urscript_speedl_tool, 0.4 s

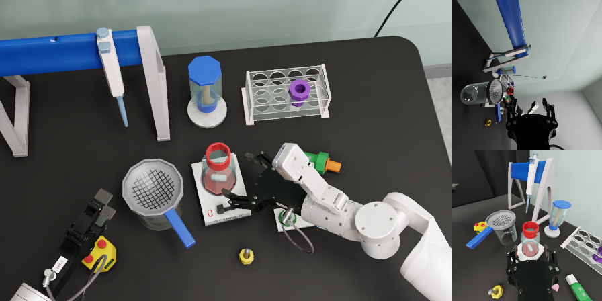R 28 898 336, -79 37 49, 53 0 85, 71. L -171 738 230, 49 5 87, 13 -99 -2, 70. Camera 1007, 0 92 39, 100 0 0

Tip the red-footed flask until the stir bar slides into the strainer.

speedl(in_tool([0.000, 0.000, 0.000, 0.00, 0.00, 0.00]), a=5) # right
rq_move(1) # right
speedl(in_tool([-0.002, -0.002, -0.002, 0.00, 0.00, -0.03]), a=5) # left
rq_move(1) # left
